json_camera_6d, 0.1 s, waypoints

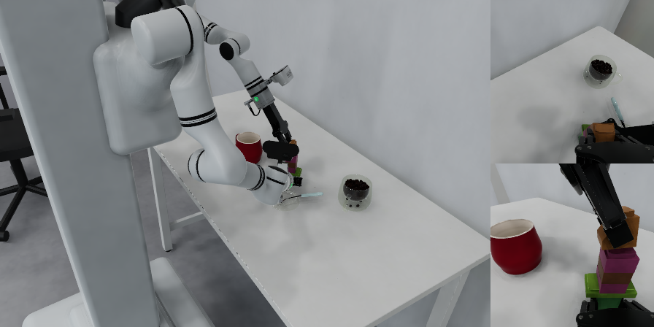R 138 50 1295, 23 2 97, 96 14 -23, 31. L 131 -55 1247, 48 84 24, -30 41 -86, 31. Camera 780, 0 -83 -56
{"right": {"position": [0.138, 0.050, 1.295], "rotation": [0.143, -0.990, -0.015, 0.962, 0.142, -0.233], "gripper": 0.031}, "left": {"position": [0.131, -0.055, 1.247], "rotation": [0.822, -0.346, -0.453, -0.300, 0.413, -0.860], "gripper": 0.031}}

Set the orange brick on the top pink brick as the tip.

{"right": {"position": [0.138, 0.050, 1.295], "rotation": [0.145, -0.989, -0.015, 0.961, 0.144, -0.234], "gripper": 0.020}, "left": {"position": [0.134, -0.047, 1.242], "rotation": [0.826, -0.341, -0.448, -0.295, 0.416, -0.860], "gripper": 0.019}}
